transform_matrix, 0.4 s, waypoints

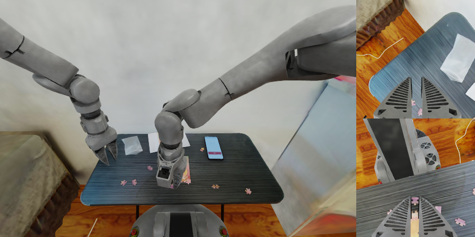R 196 37 15, -1 0 -100, 23 97 0, 17. L 286 305 60, 0 0 -100, 77 -64 0, 24. Base. Camera -112 23 576, 81 -2 -59, -1 -100 1
right matrix: -0.973 0.230 -0.005 0.196 0.230 0.973 0.000 0.037 0.005 -0.001 -1.000 0.015; gripper: 0.017
left matrix: 0.640 0.768 0.005 0.286 0.768 -0.640 0.004 0.305 0.006 0.001 -1.000 0.060; gripper: 0.024
base: 0.000 0.000 0.000

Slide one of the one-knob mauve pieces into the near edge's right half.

right matrix: -0.973 0.231 0.001 0.197 0.231 0.973 0.004 0.036 0.000 0.004 -1.000 0.018; gripper: 0.015
left matrix: 0.637 0.771 0.000 0.286 0.771 -0.637 0.003 0.305 0.002 -0.002 -1.000 0.059
base: 0.000 0.000 0.001
